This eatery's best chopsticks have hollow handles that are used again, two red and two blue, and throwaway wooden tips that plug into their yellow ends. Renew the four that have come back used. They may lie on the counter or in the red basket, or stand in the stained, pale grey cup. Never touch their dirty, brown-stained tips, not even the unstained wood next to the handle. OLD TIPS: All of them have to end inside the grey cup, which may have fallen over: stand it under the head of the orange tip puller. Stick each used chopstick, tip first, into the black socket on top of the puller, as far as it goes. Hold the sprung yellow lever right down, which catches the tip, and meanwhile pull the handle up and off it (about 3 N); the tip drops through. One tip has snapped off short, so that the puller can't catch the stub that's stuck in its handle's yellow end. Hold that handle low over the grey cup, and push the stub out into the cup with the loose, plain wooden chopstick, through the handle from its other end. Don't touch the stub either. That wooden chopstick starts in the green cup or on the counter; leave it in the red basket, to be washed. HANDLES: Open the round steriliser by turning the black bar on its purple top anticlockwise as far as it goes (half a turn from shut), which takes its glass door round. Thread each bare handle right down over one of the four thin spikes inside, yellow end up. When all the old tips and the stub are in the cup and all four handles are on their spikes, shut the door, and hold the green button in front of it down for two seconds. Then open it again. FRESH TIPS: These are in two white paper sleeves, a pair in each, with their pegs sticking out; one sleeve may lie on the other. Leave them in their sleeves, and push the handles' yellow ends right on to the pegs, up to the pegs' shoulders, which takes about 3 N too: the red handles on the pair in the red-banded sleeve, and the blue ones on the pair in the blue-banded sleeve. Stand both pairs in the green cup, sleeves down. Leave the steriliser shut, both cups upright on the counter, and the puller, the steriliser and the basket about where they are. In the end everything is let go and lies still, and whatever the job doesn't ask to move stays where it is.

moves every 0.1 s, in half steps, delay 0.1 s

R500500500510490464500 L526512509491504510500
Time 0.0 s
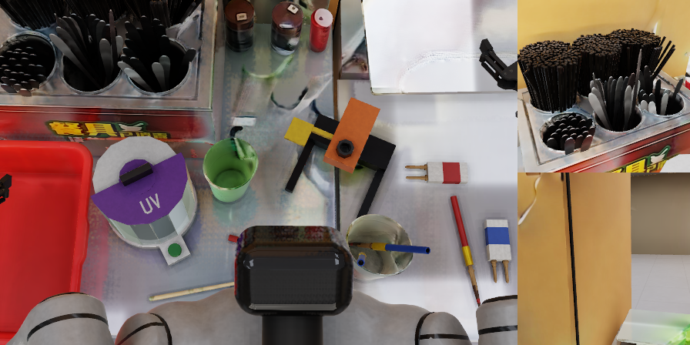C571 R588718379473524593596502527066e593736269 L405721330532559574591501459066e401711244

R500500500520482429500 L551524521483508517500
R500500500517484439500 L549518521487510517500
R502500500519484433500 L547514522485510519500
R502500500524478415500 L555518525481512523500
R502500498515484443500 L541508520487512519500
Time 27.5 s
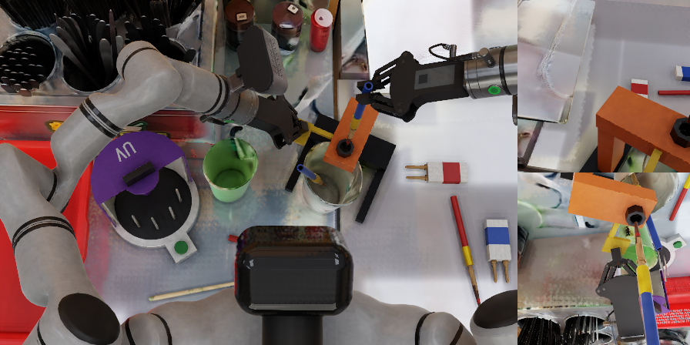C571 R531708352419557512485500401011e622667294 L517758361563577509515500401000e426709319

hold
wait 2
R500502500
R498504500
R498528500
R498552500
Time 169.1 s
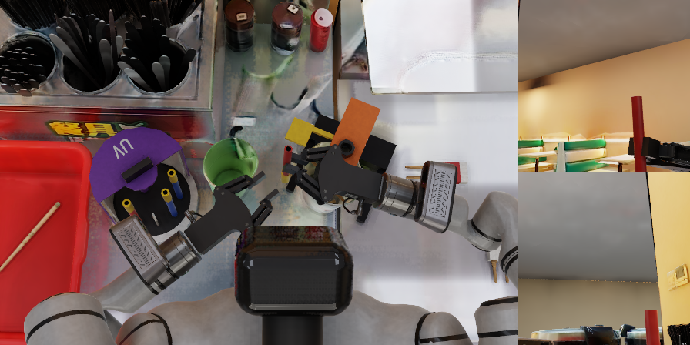C571 R508735338406475521522501598011e603730277 L503745333579483559560500420027e434733239

hold
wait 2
L511496511
L523494519500500498500
L525494519
L515498511
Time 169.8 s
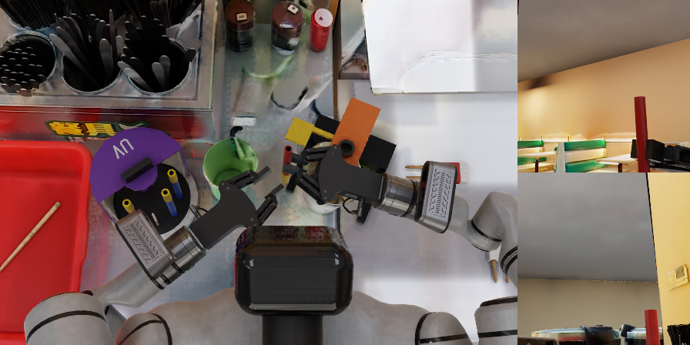C571 R508735338406475521522501598011e603730277 L505744335579483559560500420027e434734240

L512498509e485500511
L514498509e481500513
L512498509
L510498509
L510498509
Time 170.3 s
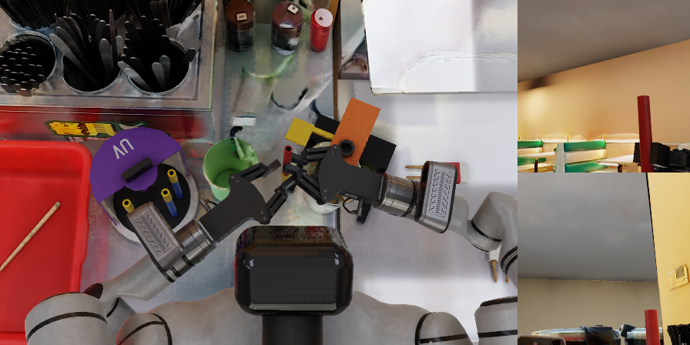C571 R508735338406475521522501598011e603730277 L508744338579483559560500420027e432735243

L510498507
L510498507e487500511
L510498507e483500511
L504498502
hold
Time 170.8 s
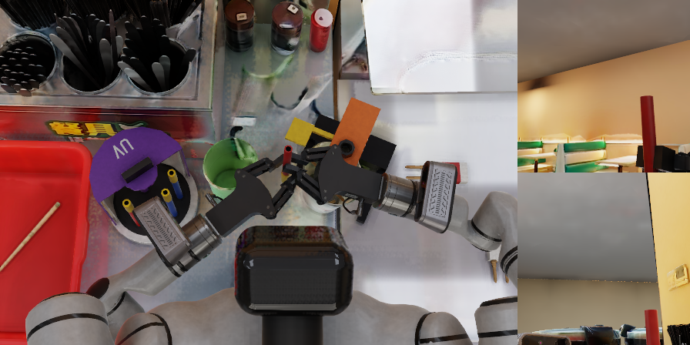C571 R508735338406475521522501598011e603730277 L511743339579483559560500420027e431735245

L500500500500500500473
L500502500498500500473
L500502500498500500483
L500502500500500500490
L500502500500500500490
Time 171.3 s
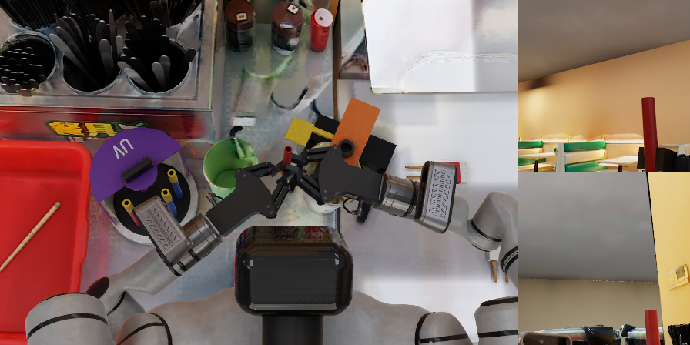C571 R508735338406475521522501598011e603730277 L511743339579483559560499420011e430735245

L500502498500500500490
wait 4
R500500502500500500516
R500500502500500500516
R500500500500500500513
hold
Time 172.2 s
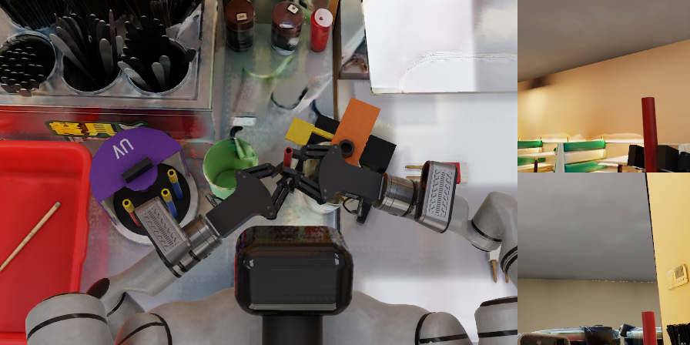C571 R508735338406475522522501598025e603729277 L511744339579483559560499420011e431735245

hold
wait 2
R528498493500498498500
R559494487500498496500
R571494486500500494500
R555498487497502482500
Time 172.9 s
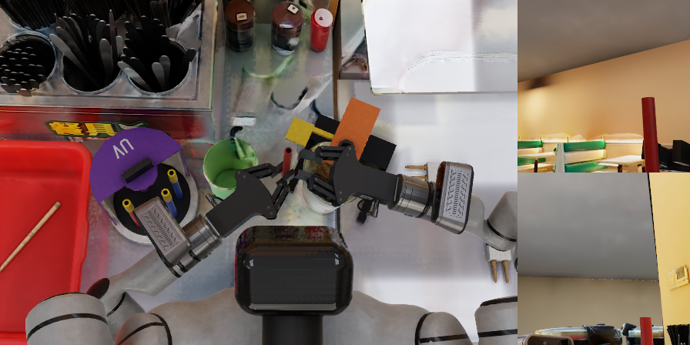C571 R516734336405477520521500598025e608725275 L511744339579483559560499420011e430735245

R543500490492500468500 Le486498507
R530504496492500462500 Le484498507
R522508499494502460500e551426483
R514508497494500464500e541432490 L509488526500492502490
R512508499494500466500 L517474551500484502490
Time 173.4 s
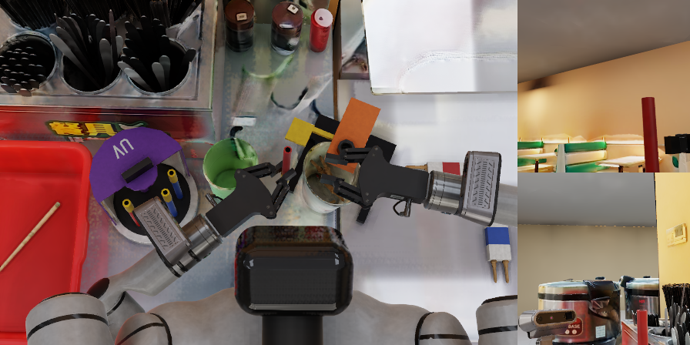C571 R522733335402506521521501598025e620709271 L511743341577483561562500421011e430735246

R508506500495500474500 L518472547500484500490
R508504500499500476500 L522474545498488502490
R508504500497500476500 L529470552498488502490e513512527
R506502498495500474500 L537462554500488502490
R506502500499500484500 L524478533500494500490
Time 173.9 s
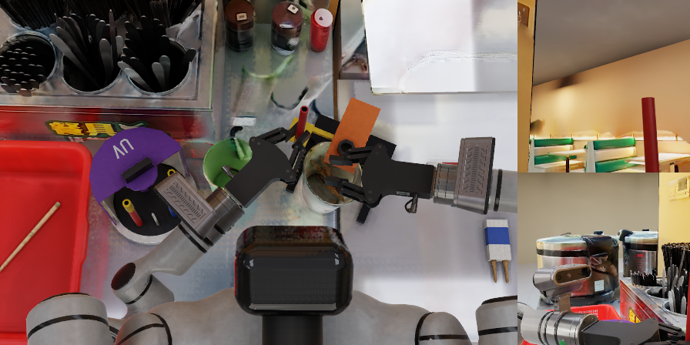C571 R523734335406528521522502597025e626694273 L517735355569485571571500430011e434738249

R508504498499498478500 L506470534500486504490
R508506498494500470500 L496464548495476510490
R506502498497498476500 L498466534498482506490
R510504501499498478500 L467490512498484508490
R510504499495500476500 L438500499497480512490
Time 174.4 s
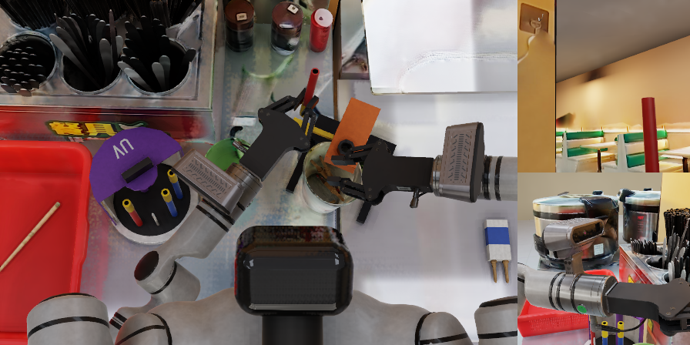C571 R525734334412544519522501598025e628680278 L517728362560488579580503439011e437739251

R510500499497498474500 L428504494495480514490
R508502500501498484500e493466512 L458508496522484547490
R506500502e500496502 L488506497548490583490
L500502498555494593490
L500500500557494593490
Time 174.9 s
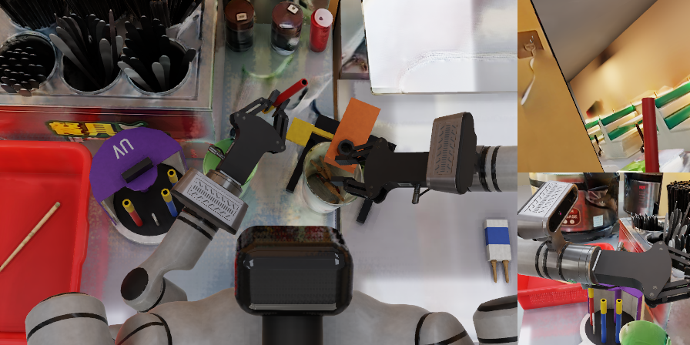C571 R526734334419555518521500598025e627670281 L507728361552494585576548457011e435737245

L502502500557494593490
L500502500557494593490
L500502498557494593490
L500500498557494593490
L502500500557494593490e441492549
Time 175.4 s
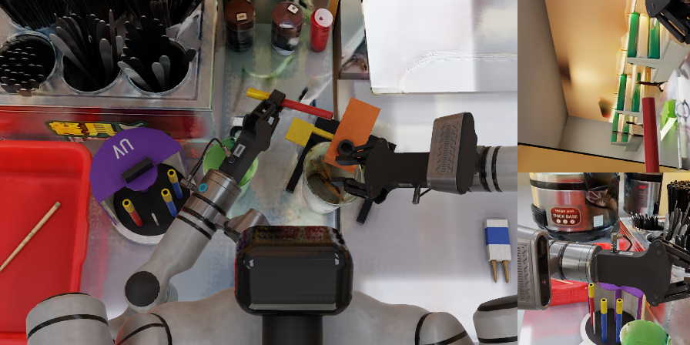C571 R526734334419555518522500598025e627670281 L507728361552494585508600503011e431736248

L500500500557492593490e439490559
L500500500555494593490
L500500500555494593490
L500500500556494589490
L500500500556494589490
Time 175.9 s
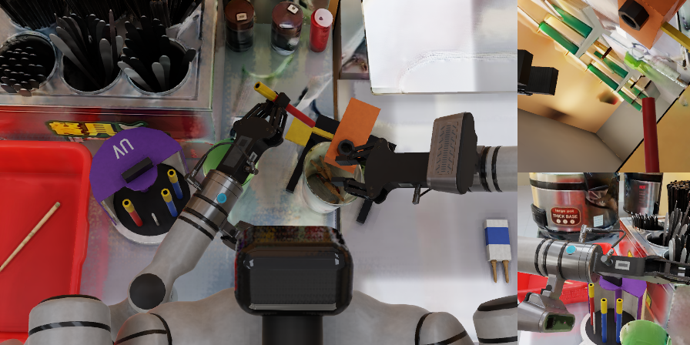C571 R526734334419555518522500598025e627670281 L507728361552494585427548548011e419734258

L470506494529492558490
L440510489503488524490
L427516486495484514490
L431524478495484512490
L435526471495486512490
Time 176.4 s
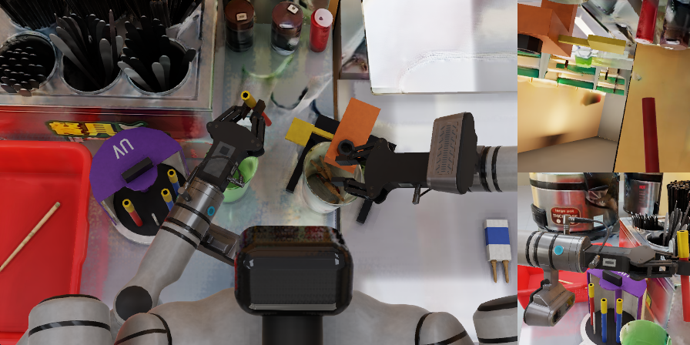C571 R526734334419555518522500598025e627670281 L496730359546499589413518545011e414730255

L438526467495486512490
L440528463495486510490
L442530457496486508490
L444528457497488510490
L446530457497488510490
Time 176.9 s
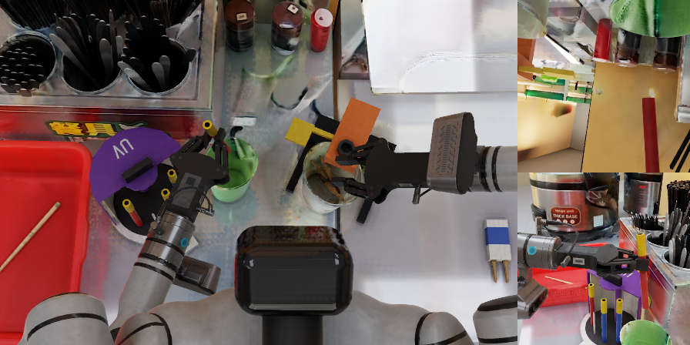C571 R526734334419555518522500598025e627670281 L480736349534505594406513533011e411720241

L446530455498486508490
L448530455496486506490
L448530455496486508490e508464452
L448532455496486508490e517466449
L448534455496484508490
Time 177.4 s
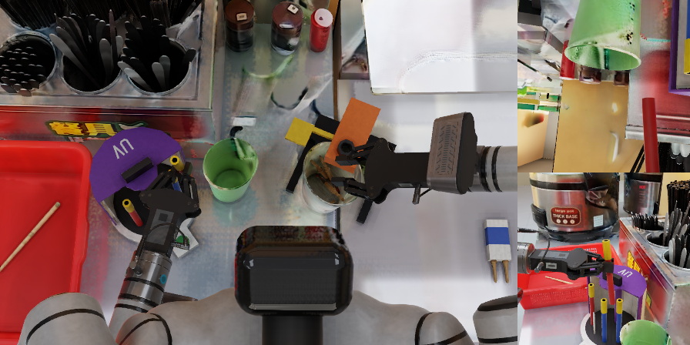C571 R526734334419555518522500598025e627670281 L468744338522510597403509521011e411712231

L448536461496480508490
L450540465496478508490
L455536472496480506490e546494458
L467532488496478506490e566506455
L474532499494476506490
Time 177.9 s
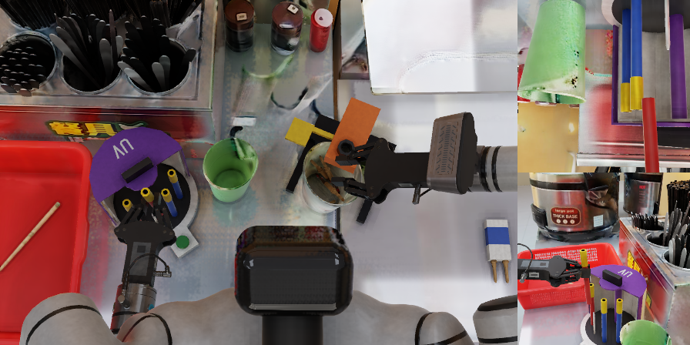C571 R526734334419555518522500598025e627670281 L457752331505514599400503505011e418709223

L482528505496478504490
L488516503498486502490
L495510510500494500490
L495510512
L499510514500498500490e522510497
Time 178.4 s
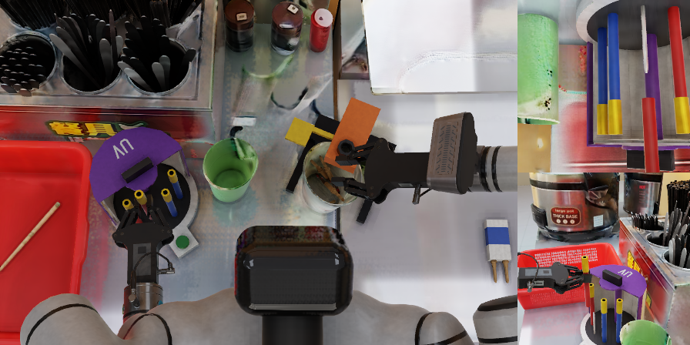C571 R526734334419555518522500598025e627670281 L453758332493517598400500493011e429713219

L499508512e526508495
L500508508
L500508506500498502490
L500508508
L499508510
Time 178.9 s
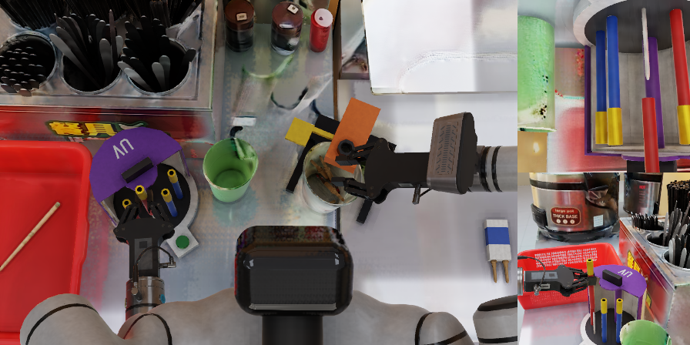C571 R526734334419555518522500598025e627670281 L453760334491517598400500491011e432715219

L500504506
hold
hold
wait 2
L500504500
L498508498498500500490
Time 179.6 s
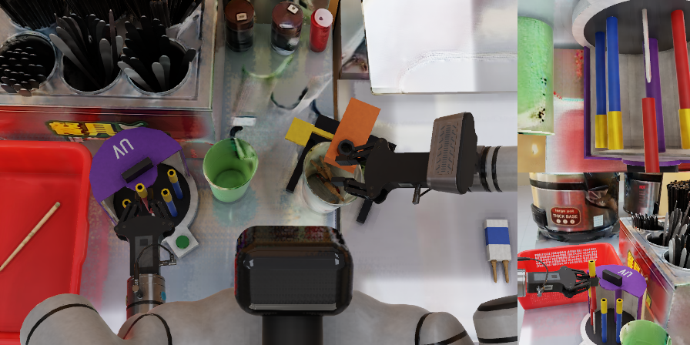C571 R526734334419555518522500598025e627670281 L453761335491517598400500491011e433716219

L498508498
L498508498
L498512498
L498506500
L500502500
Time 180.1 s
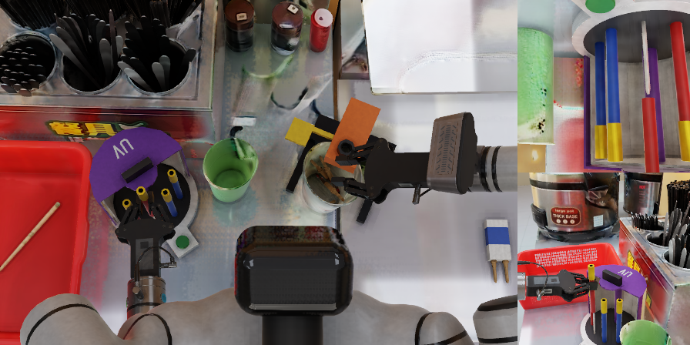C571 R526734334419555518522500598025e627670281 L453763334491518598400500491011e433717220

L500502502
L500506500
L498506500
L498508500
L500508502
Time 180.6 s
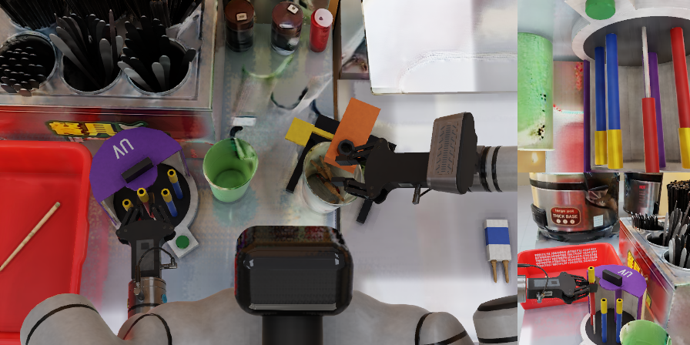C571 R526734334419555518522500598025e627670281 L453765334491518598400500491011e433718221

L500506502
L500508500
L500510500
L500510500
L500508500
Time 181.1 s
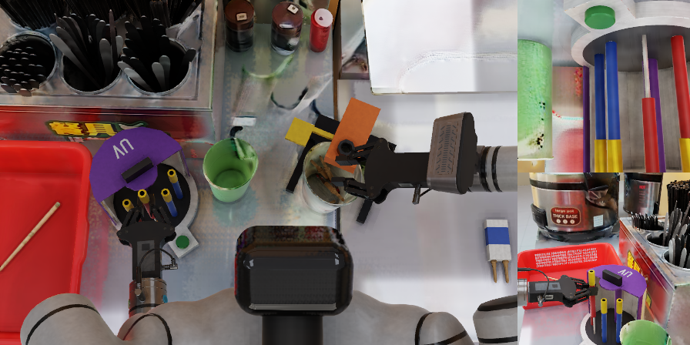C571 R526734334419555518522500598025e627670281 L453767335491518598400499491011e433719222

L500508500
L500510500
L500510500
L500508500
L500508500
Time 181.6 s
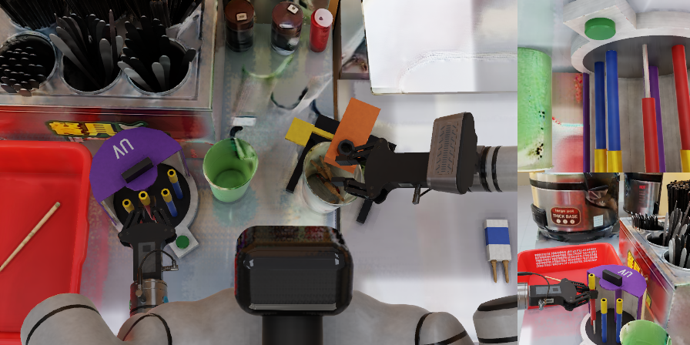C571 R526734334419555518522500598025e627670281 L453769335491518598400499491011e433720223

L500510500
L500512500
L500508500
L500508500
L500510500
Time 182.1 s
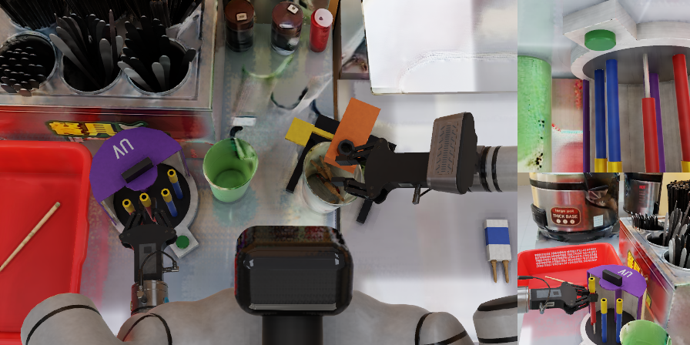C571 R526734334419555518522500598025e627670281 L453772335491518598400499491011e433722224

L500512500
L500508500
L500508500
L500510500
L500512500
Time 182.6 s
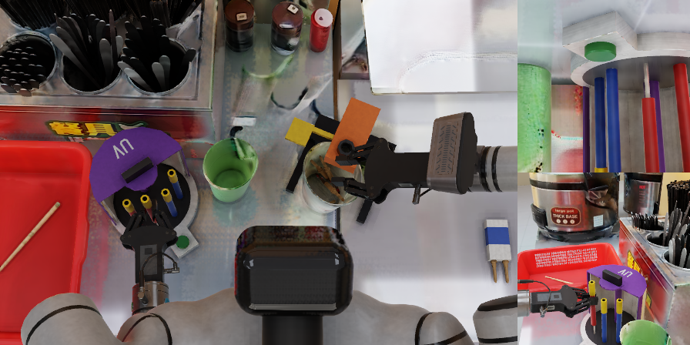C571 R526734334419555518522500598025e627670281 L453774335491518598400499491011e433723225

L500508500
L500508500
L500510500
L500512500
L500508500
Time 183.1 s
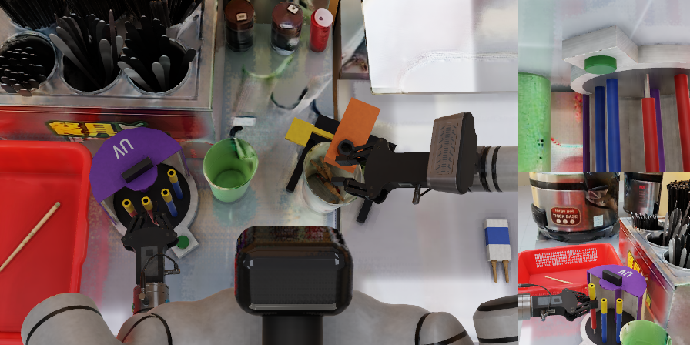C571 R526734334419555518522500598025e627670281 L453777335491518598400499491011e433724226

L500508500
L500510500
L500512500
L500508500
L500508500
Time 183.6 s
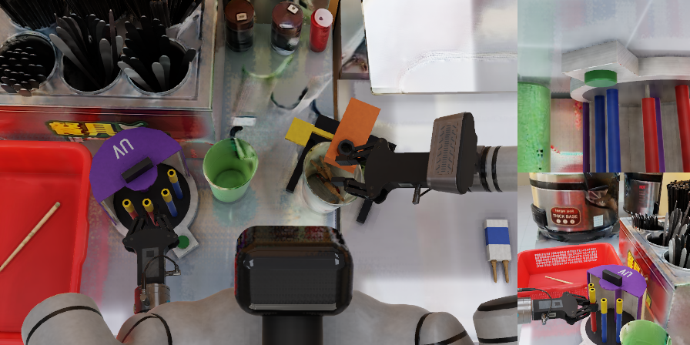C571 R526734334419555518522500598025e627670281 L453779335491518598400499491011e434726228

L500510500
L500512500
L500508500
hold
hold
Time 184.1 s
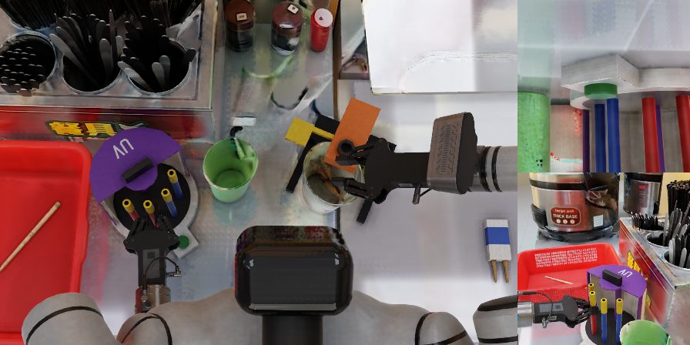C571 R526734334419555518522500598025e626668282 L453782335491518598400499491011e434727229

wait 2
R508508502497500486500 L500500500500500500514
R516516505494498470500 L500500500500500500514
R520514509498496462500 L500500500500500500512
R519510511500494462500
R516506509500494466500 L504494470498500498500
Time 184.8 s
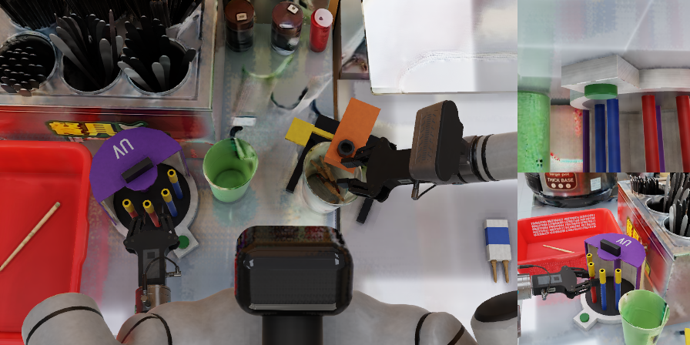C571 R529738334431571514522502597025e622659288 L453782335491518598400500491024e434726228

R514504509500494470500 L507490442496500496500
R510504507499494474500 L503492434
R512506509497494472500 L497494450486502491500
R512508507496494466500 L494496458475506481500
R512510507496494464500 L484498465467508478500
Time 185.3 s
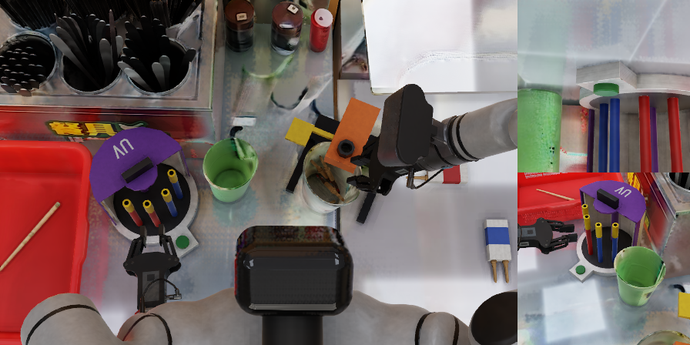C571 R534741336452587509521501598025e614651298 L454779324493525597401506492024e431718223

R512510505496492464500 L478502469465510482500e450414469
R516512505494492464500 L467498480467512484500e445414483
R516514505494492464500e437506565 L463500484467516484500
R508508502497496478500e460508540 L456496496469518488500
R498502498498496494500 L454494504466520490500
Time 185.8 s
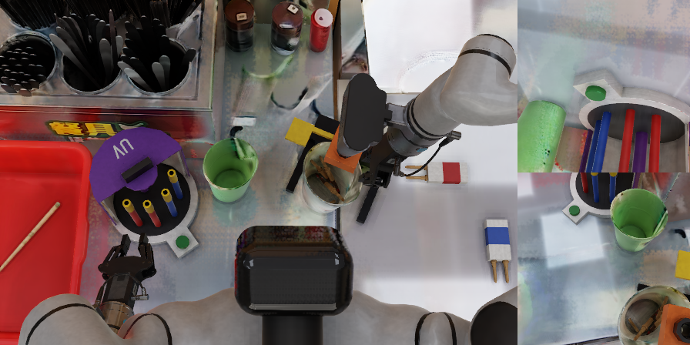C571 R538744338481598503518500598025e601649312 L446778320508550586402521498024e415698220

L454488508468524494500
L456484508468526496500
L457480510470528502500
L459472516474530509500e436384617
L471468515475530513500
